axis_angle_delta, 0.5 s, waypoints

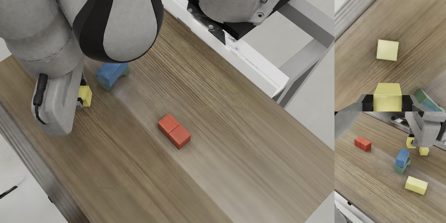R 403 5 65, -6 5 -100, -69 -73 0, 28. Camera 470 323 558, -29 -34 -90, -75 66 -1

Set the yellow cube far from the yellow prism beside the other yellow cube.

position: 1.9 -1.2 -2.7; rotation: -0.08 -0.16 -0.98 6.2; gripper: 2.3
